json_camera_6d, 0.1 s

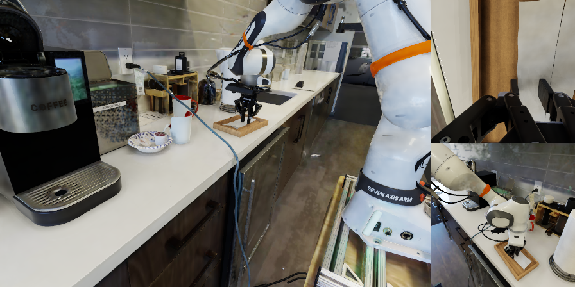R 142 -109 1106, -6 91 41, -77 -30 56, 30. Camera 375, 6 -91 -41
{"arm": {"position": [0.142, -0.109, 1.106], "rotation": [-0.632, 0.282, -0.722, -0.773, -0.297, 0.560], "gripper": 0.030}}

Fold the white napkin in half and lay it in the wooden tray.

{"arm": {"position": [0.142, -0.129, 1.095], "rotation": [-0.629, 0.285, -0.723, -0.775, -0.297, 0.557], "gripper": 0.031}}
